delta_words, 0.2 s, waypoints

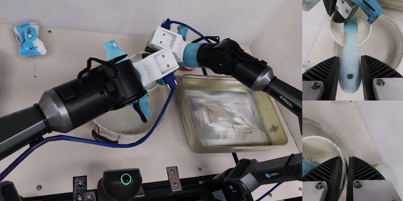R 154 516 501, -50 70 51, 23 -46 86, 9. L 96 466 361, 23 74 63, 59 40 -70, 30. Camera 734, 25 80 54, 95 -30 0

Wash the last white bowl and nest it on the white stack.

R left 1 up 1 near 1 tipaway 0 close 9 L left 10 up 2 away 3 tipaway 1 ccw 1 tipleft 3 close 30
